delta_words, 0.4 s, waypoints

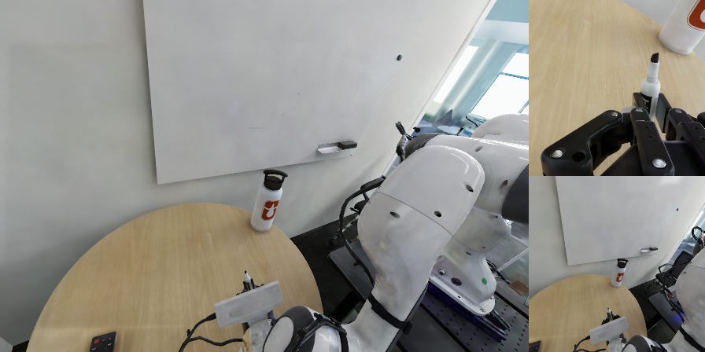R 82 579 325, -15 46 87, 90 -30 31, 17. Camera 671, 12 54 83, 98 -21 0

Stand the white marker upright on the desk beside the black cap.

R right 8 up 3 away 3 tipaway 9 cw 1 tipleft 20 close 17
